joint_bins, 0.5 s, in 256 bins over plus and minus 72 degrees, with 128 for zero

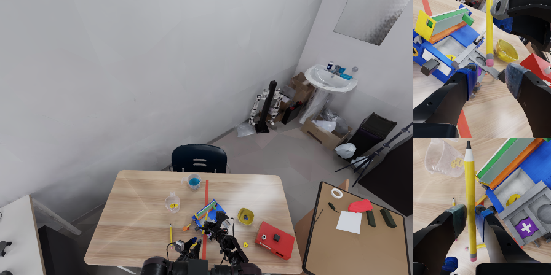R joints -2 22 -31 114 56 -29 -27, 278 -4 163, 60 52 -61, 9 -80 -59, 8. L joints 16 -35 50 93 -45 -1 -38, 197 33 143, 84 -52 -11, -39 -75 54, 28. Camera -66 -15 1238, 67 3 -74, 5 -100 1

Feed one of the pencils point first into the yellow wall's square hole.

128 128 128 128 127 128 128 0 119 136 128 123 127 130 135 80
